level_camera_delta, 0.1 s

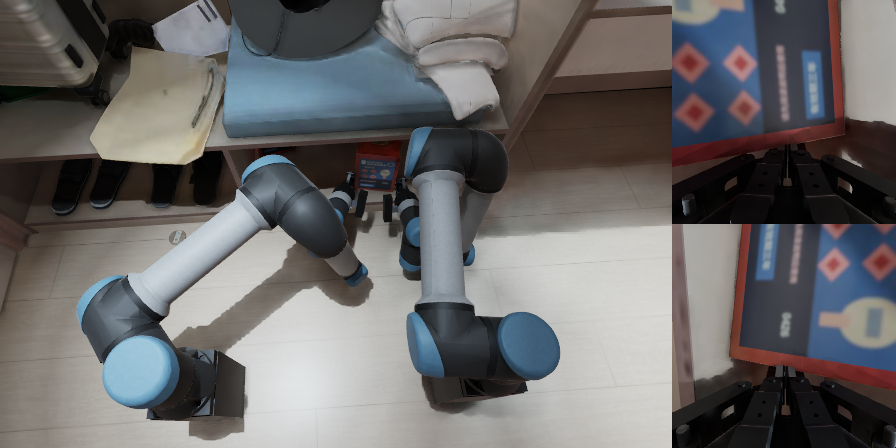R 200 1116 742, -10 43 90, -5 -90 43, 1. L 46 1120 768, 28 43 86, -13 90 -41, 1. Camera 1175, -1 89 46, 100 1 0

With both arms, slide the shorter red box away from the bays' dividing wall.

R511498499501502500499 L518497502500504500499
